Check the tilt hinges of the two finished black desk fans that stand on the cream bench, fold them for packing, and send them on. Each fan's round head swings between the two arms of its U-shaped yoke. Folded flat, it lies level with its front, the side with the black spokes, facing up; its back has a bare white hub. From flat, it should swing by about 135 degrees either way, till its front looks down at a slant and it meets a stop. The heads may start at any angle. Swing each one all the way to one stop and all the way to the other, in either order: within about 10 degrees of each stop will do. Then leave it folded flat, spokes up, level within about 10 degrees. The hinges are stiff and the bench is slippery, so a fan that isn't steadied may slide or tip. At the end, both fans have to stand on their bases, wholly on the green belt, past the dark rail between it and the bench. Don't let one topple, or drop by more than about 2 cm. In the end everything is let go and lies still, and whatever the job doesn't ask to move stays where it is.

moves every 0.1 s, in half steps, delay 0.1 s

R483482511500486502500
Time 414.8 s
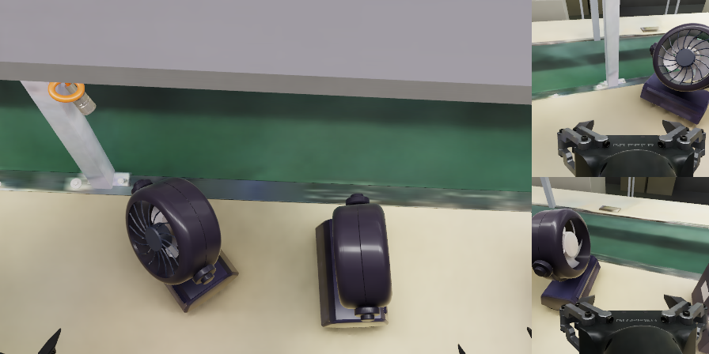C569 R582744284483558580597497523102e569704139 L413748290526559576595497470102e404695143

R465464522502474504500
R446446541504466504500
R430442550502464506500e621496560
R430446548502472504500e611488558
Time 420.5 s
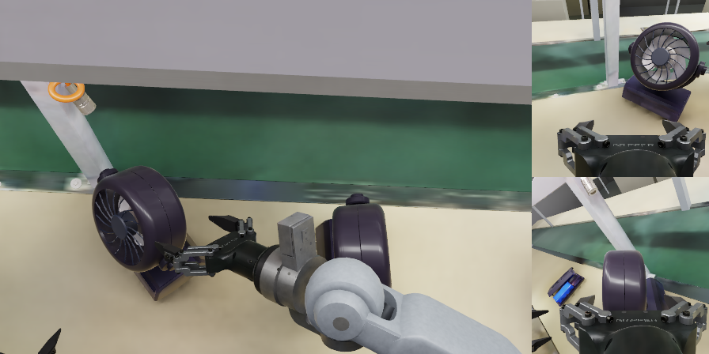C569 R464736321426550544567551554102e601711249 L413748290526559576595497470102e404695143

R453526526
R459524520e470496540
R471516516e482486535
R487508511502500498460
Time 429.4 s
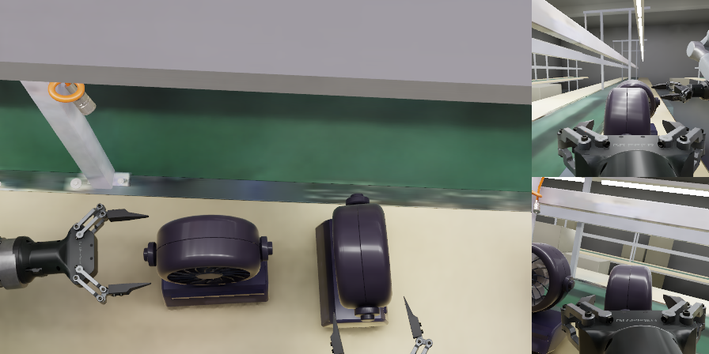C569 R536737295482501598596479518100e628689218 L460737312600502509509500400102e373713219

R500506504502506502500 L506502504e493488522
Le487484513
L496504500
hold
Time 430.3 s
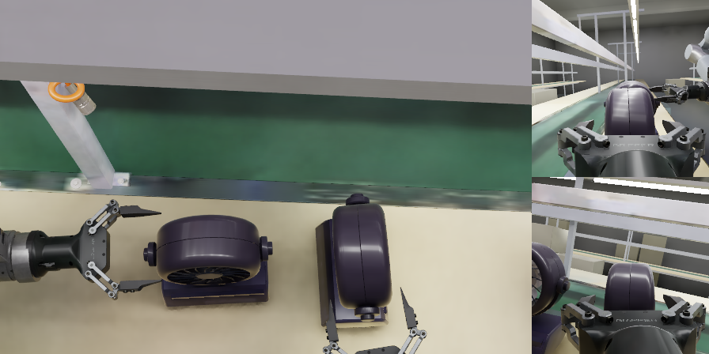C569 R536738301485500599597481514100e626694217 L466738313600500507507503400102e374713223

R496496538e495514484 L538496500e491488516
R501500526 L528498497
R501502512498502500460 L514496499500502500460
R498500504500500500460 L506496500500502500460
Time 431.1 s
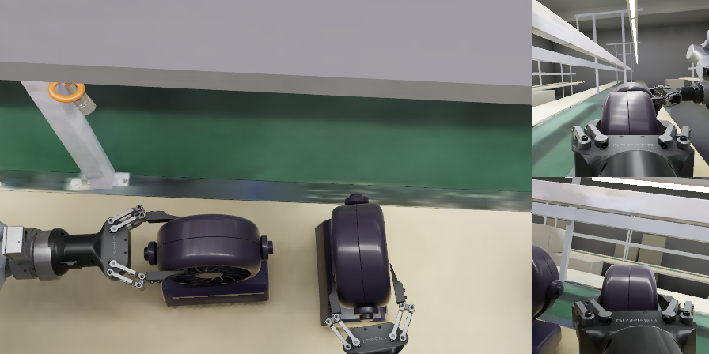C569 R535738307486500599597481514082e625696216 L472737313600500506506504400079e373713225

R508490504 L502494504500488500490
R518484507 L504486508500478500490
R543484516502498500490 L504486508500470500490
R563484523 L507488510502464500490
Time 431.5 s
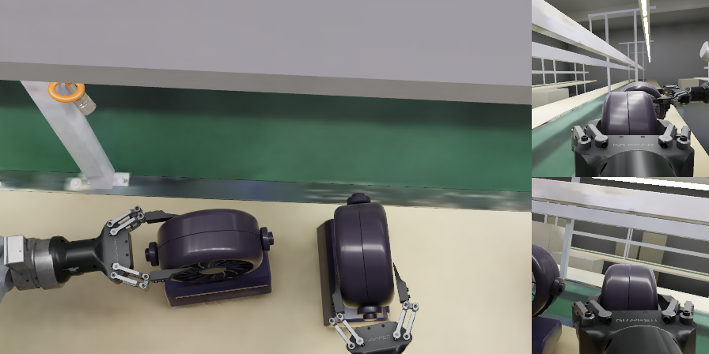C569 R538738308484502599597481516082e627692215 L472737316598501521521502402079e371711217

R578486528e526442469 L510488509502462500490
R578488530e522446467 L512488507502462498490
R549490518 L510486501502480498490
R541492514502500500490 L510486501502480498490
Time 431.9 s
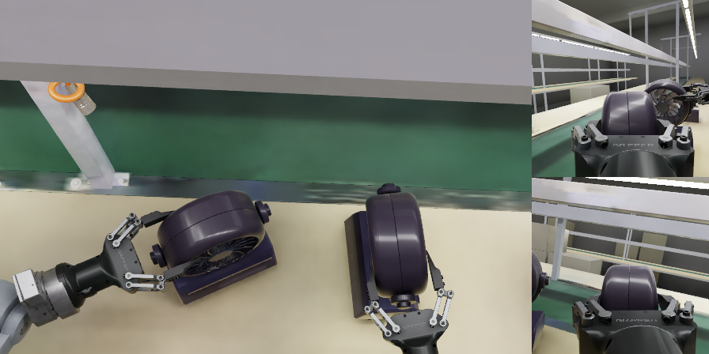C569 R550737312485501599597481515082e631684211 L473737318590501543543503410079e370709206

R539494514 L509488514504468500490
R541502516 L513492513502462498490
R533510512 L516496509502464498490
R512508505503500490490 L512502505506476502490
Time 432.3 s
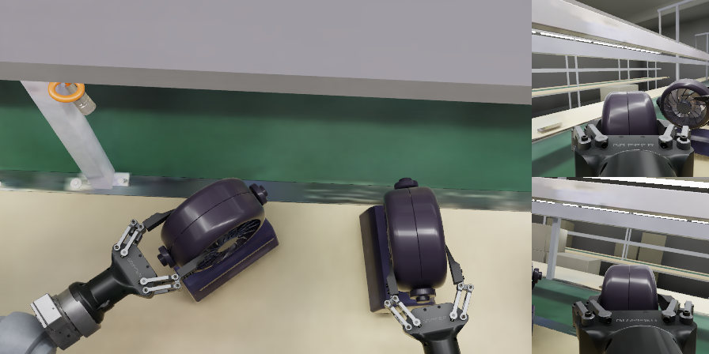C569 R557738314484500599597482516082e632680210 L475737321576500565565504424079e374711196

R504508502505500480490 L510508497508490506490
R500508502505502474490 L508510494517496515490
R498508500505502472490 L509510490525498525490
R498510498503502472490 L509510488525500527490
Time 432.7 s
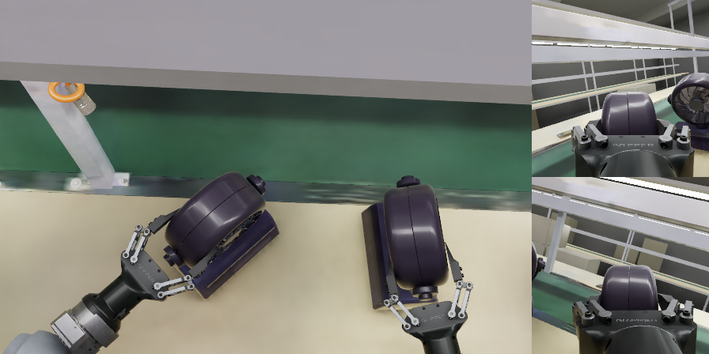C569 R556738315483499599593468515081e632681210 L476737321573499569568518429079e377714192

R498510498502502470490 L507512488525500527490
R496510496504500470490 L507512488525500527490
R496510496504500470490e496512492 L507514488525500527490
R498512498503502472490e495512490 L507514488525500527490
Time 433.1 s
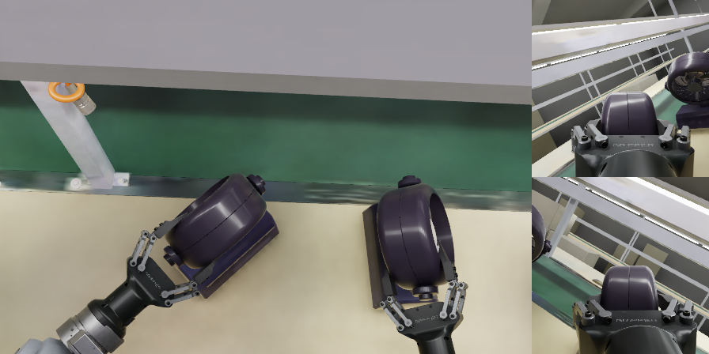C569 R554739314483499599583446514081e631682211 L478738319573499569561548436079e378714191

R498512498503502474490 L505514490523500525490
R500510496501500482490 L504512492515500515490
R500510496503500482490 L504514492515500515490e513508489
R498512496503500476490 L506516492521500523490
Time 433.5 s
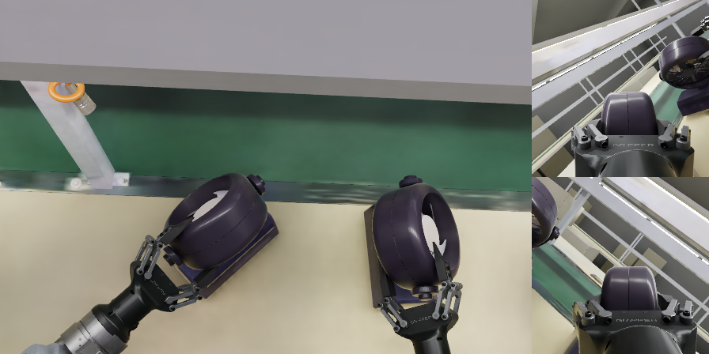C569 R553740314483499599574434512081e630684210 L480739317573499569553565445079e379715189

R500510498501502482490 L502514496515500517490
R502508498500502492490 L498510498504500506490
R502506496 L498510498
R502506496 L498510498
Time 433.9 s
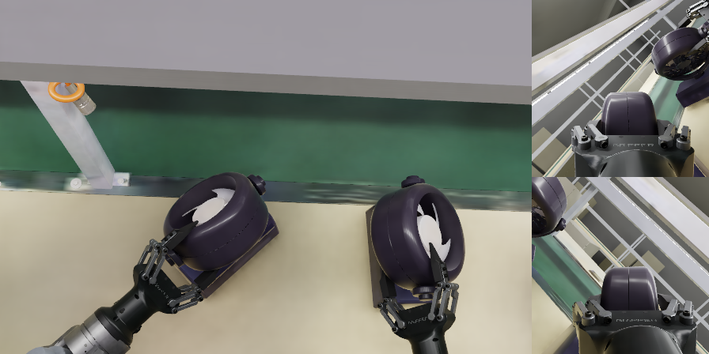C569 R553740314484499599569428511081e630685210 L480740317573499569548572450079e380716188

R502506496 L498508498
R502506498 L498508498
R502506498 L498508498
R502506498 L498508498
R502506498 L500508498
R502504498 L500508498
R502504498 L500508498
R502504498 L500508498
R502504498 L500508498
R502504498 L500508498
R502504498 L500508498
R502504498 L500508498
R500504498 L500508498
R506500500499500516490 L496504502485500489490
R510496499498500534490 L494500504473500477490
R512496499496500540490 L492500504471502475490
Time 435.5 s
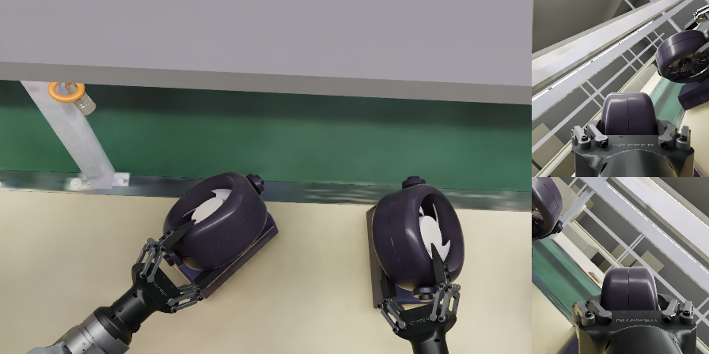C569 R553740314484498599574433510081e630685210 L480739317572498569553565446079e380716189

R512496499496500540490 L494500506471502475490
R512498499496500540490 L492502506471502475490
R512498501496498540490 L492502508469500476490
R512500501496498540490 L492502508469500476490
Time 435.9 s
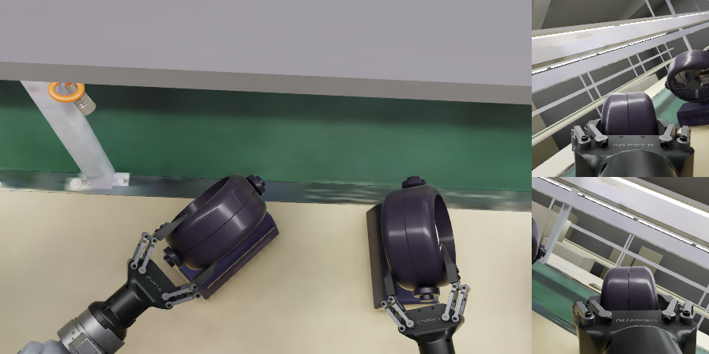C569 R556738314485495599592462512081e630684209 L478738319573498569564538433079e378715190

R512500499496500540490 L492504508471502475490
R512502499496500540490e497508486 L490504509471502475490
R512502499498500540490e497508484 L491506510469500476490
R514504499498500540490 L491506510469500474490
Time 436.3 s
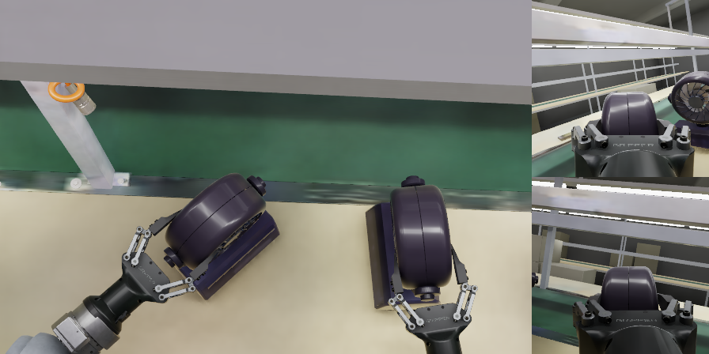C569 R558738314486492599598486513081e630684208 L476737321573499569568513428079e378714192

R514504499496500540490 L490506509471500473490
R514506499496500540490 L490508509471500475490
R514506499496502540490 L491508510469500474490
R524508495496504546490e429580331 L491510510469502474490e514514499
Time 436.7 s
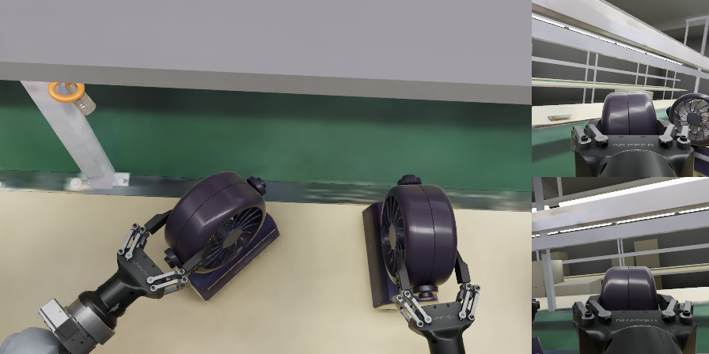C569 R559737315486491599598513515081e628689200 L474737323572499569568484428079e378715192

R538508494496506548490e424568354 L493510510471502473490e516516499
R542510494496506546490e435548395 L491510510471500473490
R538510498496506540490 L491512510471500473490
R526514501496504538490 L491512510471500473490
